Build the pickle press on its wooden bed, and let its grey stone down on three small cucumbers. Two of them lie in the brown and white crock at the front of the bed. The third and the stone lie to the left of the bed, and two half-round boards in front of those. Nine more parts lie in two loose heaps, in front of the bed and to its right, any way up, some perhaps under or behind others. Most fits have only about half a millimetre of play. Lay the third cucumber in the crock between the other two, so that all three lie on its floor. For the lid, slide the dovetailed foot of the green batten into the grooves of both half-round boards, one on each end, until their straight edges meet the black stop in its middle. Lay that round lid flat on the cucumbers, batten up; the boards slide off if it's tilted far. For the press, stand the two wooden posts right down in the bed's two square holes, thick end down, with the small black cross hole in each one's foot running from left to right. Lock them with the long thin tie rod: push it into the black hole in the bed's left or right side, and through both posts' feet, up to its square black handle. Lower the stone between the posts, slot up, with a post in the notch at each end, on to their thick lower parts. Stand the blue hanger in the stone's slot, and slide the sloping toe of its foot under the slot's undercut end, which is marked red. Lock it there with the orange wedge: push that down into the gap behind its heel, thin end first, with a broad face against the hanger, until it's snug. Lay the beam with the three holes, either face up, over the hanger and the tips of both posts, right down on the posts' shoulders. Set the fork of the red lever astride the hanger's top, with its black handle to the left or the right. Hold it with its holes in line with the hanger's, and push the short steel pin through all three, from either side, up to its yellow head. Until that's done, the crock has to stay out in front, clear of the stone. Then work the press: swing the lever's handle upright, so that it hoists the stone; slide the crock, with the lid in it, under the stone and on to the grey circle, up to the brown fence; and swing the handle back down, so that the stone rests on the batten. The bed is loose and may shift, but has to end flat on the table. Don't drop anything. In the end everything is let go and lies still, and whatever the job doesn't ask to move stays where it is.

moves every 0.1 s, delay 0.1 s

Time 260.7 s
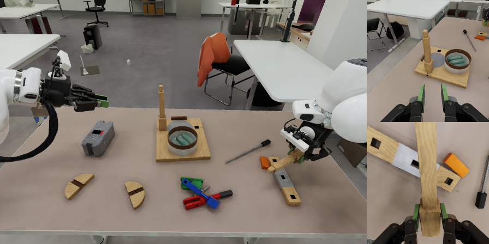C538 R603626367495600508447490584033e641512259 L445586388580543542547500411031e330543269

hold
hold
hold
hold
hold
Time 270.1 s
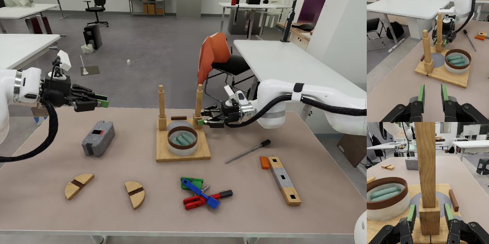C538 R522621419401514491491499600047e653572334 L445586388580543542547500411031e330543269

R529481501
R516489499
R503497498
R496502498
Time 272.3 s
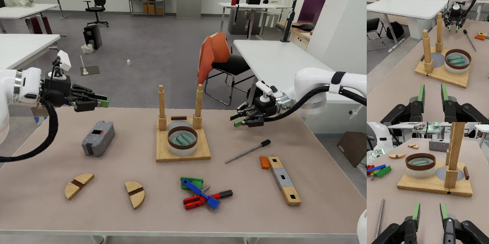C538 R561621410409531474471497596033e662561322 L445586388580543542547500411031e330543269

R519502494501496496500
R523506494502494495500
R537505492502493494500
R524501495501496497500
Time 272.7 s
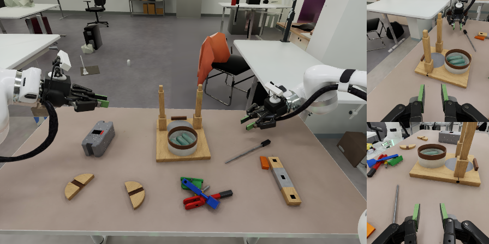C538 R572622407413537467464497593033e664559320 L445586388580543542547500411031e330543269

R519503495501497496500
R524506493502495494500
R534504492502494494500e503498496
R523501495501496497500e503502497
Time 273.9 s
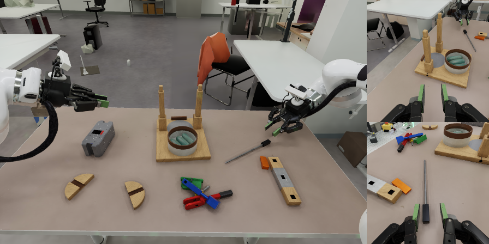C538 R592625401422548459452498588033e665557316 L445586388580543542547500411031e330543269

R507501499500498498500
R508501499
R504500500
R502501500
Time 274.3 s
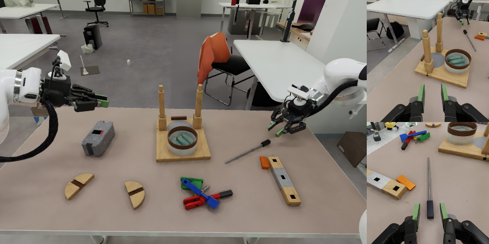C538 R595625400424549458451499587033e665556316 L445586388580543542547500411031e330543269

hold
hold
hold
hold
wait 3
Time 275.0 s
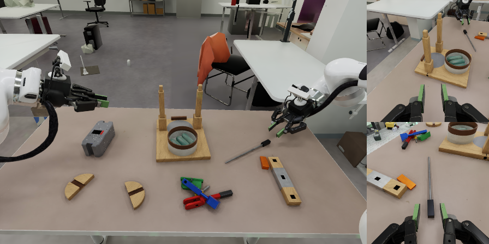C538 R596625400424550457451499587033e665556316 L445586388580543542547500411031e330543269

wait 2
R495508498
R491517495
R488523493499500499500
R489521494
R492515497
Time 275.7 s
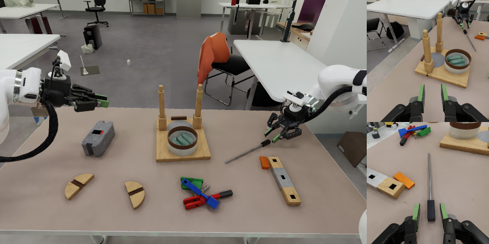C538 R592632398425550457450500587033e665557317 L445586388580543542547500411031e330543269

R493511497
R497506499
R499502500
R500499501500500501467
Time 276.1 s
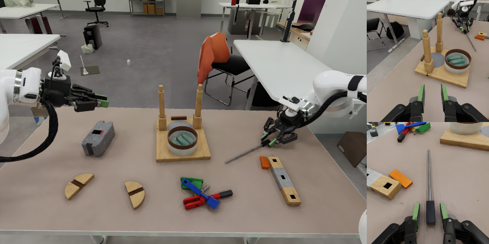C538 R590636397425550457451501587033e665558317 L445586388580543542547500411031e330543269

R500499500500500501467
R500499500500500500471
R500499500500500500481
R500499500500500500485
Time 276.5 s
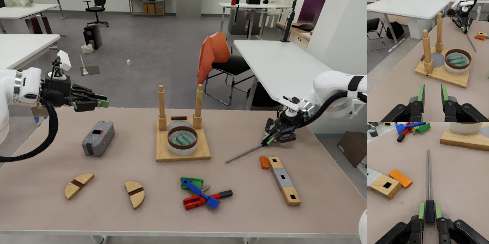C538 R590636397425550457451500587015e666558317 L445586388580543542547500411031e330543269

R500500500500500500485
R500500500500500500485
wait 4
R500491500
R500482500
R501474499
R501473499
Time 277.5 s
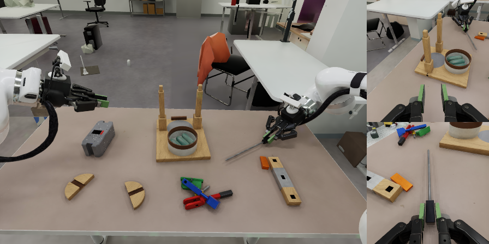C538 R590631397425550457451500587015e666557316 L445586388580543542547500411031e330543269

R499485499
R499496499e502502498
R499502499e503505500
hold
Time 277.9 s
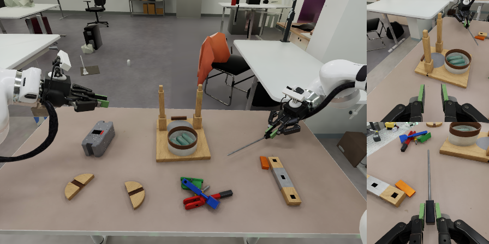C538 R590626397425550457450500587015e666555315 L445586388580543542547500411031e330543269

hold
hold
hold
hold
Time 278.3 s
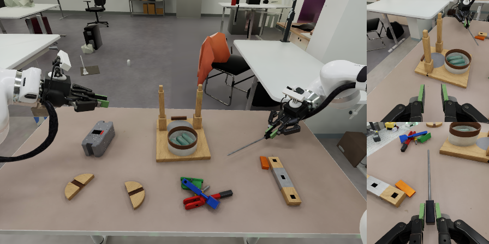C538 R590626397425550457450500587015e666556315 L445586388580543542547500411031e330543269

hold
R496504515500507501490
R492507529500513501490
R492508527500512501490
R492507525499511501490
R493505527500512501490
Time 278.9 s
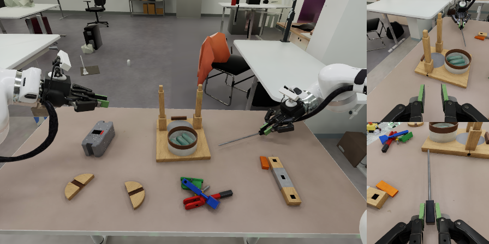C538 R587629408418549471467501594015e666558316 L445586388580543542547500411031e330543269

R494506526500511502490
R496504513500506501490
R497502511500505501490
R497501512500506500490
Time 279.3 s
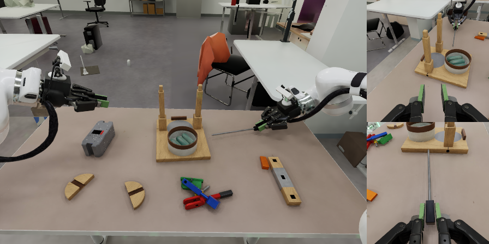C538 R586630416415548481478500598015e666560317 L445586388580543542547500411031e330543269

R496502513500506501490
R496503510500504501490e502508501
R497503509500504501490
R498502508500503500490
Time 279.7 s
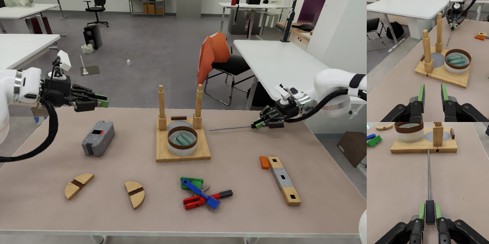C538 R585632420413548488486500599015e666561317 L445586388580543542547500411031e330543269

R498500507500503500490
R498500507500503500490
R498501508500503501490
R498501504
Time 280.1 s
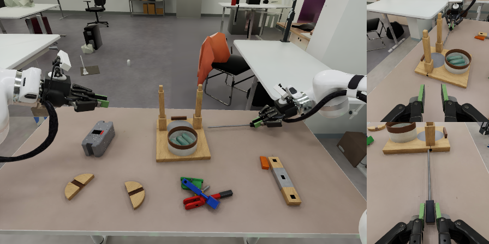C538 R584632423413548491490500600015e666562318 L445586388580543542547500411031e330543269

R499501502
hold
hold
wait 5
R495506499
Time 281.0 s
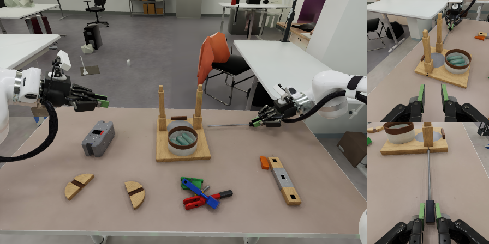C538 R584632424412547492491500600015e666563318 L445586388580543542547500411031e330543269

R491512498
R488511499
R490504500
R491499499
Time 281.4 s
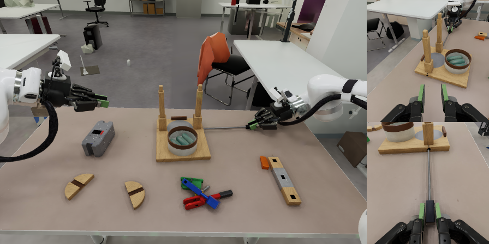C538 R580635423412547491490500600015e666564319 L445586388580543542547500411031e330543269

R491499498
R487500498
R486500498
R486500498
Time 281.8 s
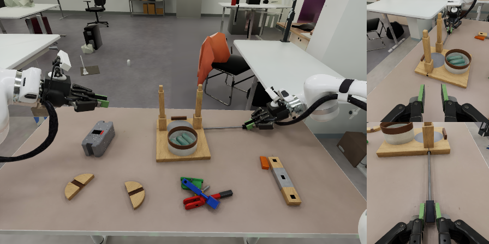C538 R576635423412547491490500600015e665564320 L445586388580543542547500411031e330543269

R488500498
R491500499
R495500499
R496500499
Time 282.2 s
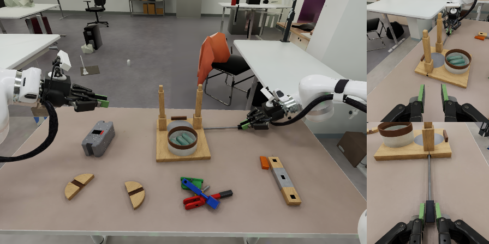C538 R571635422412547491490500600015e665564321 L445586388580543542547500411031e330543269

R495500499
R493500499
R492500499
R494500500
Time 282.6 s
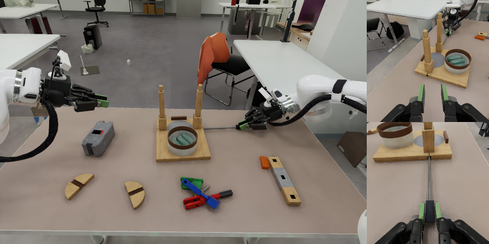C538 R568635422412547491490500600015e664564321 L445586388580543542547500411031e330543269

R498500500
hold
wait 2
R487500498
R473500497
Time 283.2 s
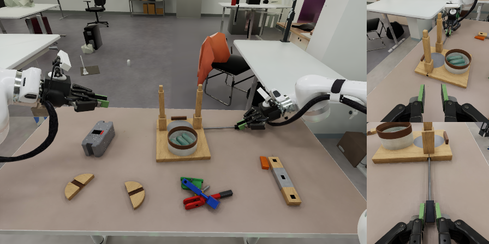C538 R567635422412547491490500600015e663563322 L445586388580543542547500411031e330543269

R464501496
R466501497
R470500497
R469500496
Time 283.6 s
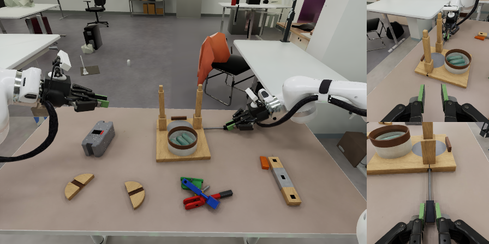C538 R552635421412547491490500600015e659563326 L445586388580543542547500411031e330543269

R469500497
R472500497
R484500498
R489500499
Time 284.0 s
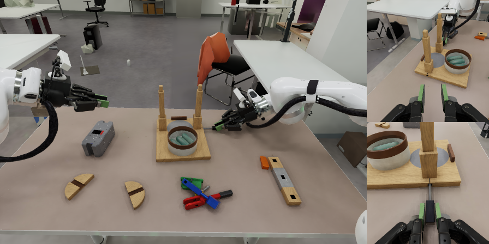C538 R541635420412547492490500600015e656563329 L445586388580543542547500411031e330543269

R489499499
R485500498
R484500498e497505505
R488500498e498506503
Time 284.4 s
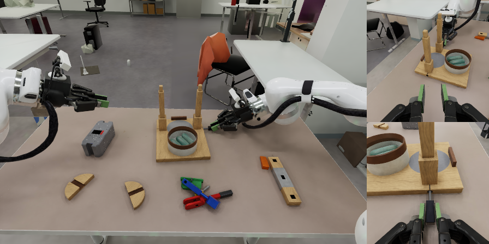C538 R536635419412548492491500600015e654563331 L445586388580543542547500411031e330543269

R491499499
R492499499
R492499499
R491499499
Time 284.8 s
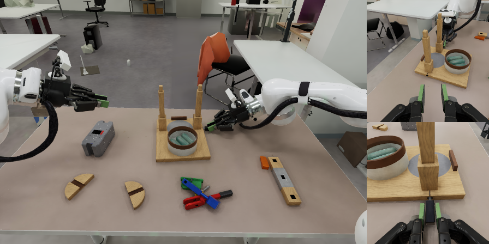C538 R533635419412547492491500600016e653564332 L445586388580543542547500411031e330543269

R491499499
R493499499
R496499499
R497499499
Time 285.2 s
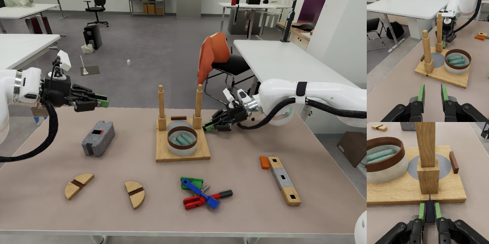C538 R532635419412548492491500600016e652564332 L445586388580543542547500411031e330543269

R497499499
R497499499
R497499499
R497499499
R497499499
R497499499
R498500499
R500500500
R500500500500500500514
R500500500500500500514
R500500500500500500514
R501501500500500500505
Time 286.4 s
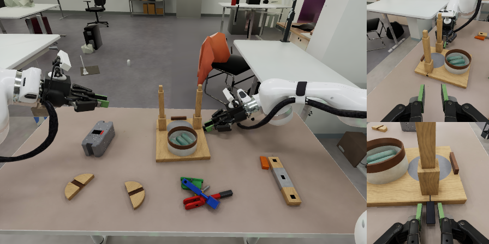C538 R531635419412547492491500600027e652564332 L445586388580543542547500411031e330543269

R502502501
R502502501
R501501500
hold
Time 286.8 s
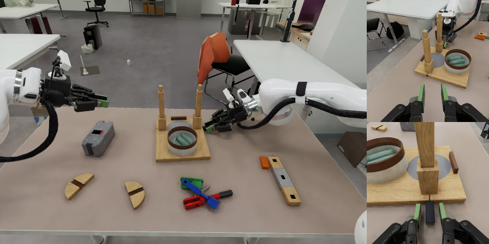C538 R531635419412547492491500600029e653564332 L445586388580543542547500411031e330543269

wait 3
R508492501
R515484502
R522476502
R522474500
R511485499
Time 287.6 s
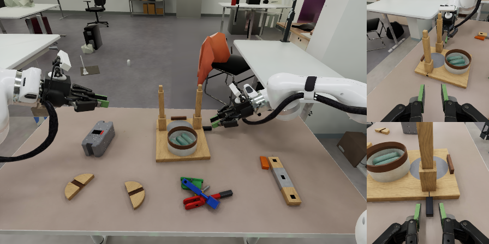C538 R538628420412547492491500600029e655562329 L445586388580543542547500411031e330543269

R502496499
R496503500
R498501502
hold
